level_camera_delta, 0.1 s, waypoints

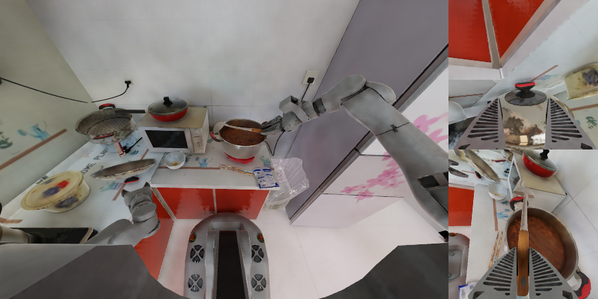R 207 360 554, -57 70 43, 25 -35 90, 21. L -467 599 363, -64 44 63, -76 -27 -59, 91. Base. Camera 684, 0 67 75, 100 -1 0

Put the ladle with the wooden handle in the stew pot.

R565505541492503479479 L500500500500500500501 B500500499
